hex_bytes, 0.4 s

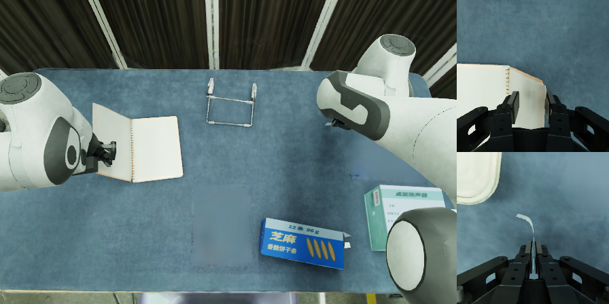R 345 785 405, 0 100 -1, 13 -1 -99, 4. L -310 714 244, 0 100 -2, -99 -1 -17, 31. Camera 849, 2 93 36, 100 -2 0

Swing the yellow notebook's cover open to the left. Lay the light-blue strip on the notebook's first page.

800800800800800800FE97FF89885E86F7F280E935
